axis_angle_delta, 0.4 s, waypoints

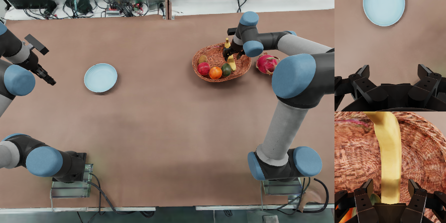R 606 -345 73, 0 0 -100, 13 -99 0, 60. L 333 530 341, 2 0 -100, -64 -77 -2, 85. Camera -101 4 1053, 36 3 -93, 0 -100 -3

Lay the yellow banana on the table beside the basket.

right position: 0.0 -0.1 -2.8; rotation: -0.62 -0.60 -0.51 0.1; gripper: 6.0
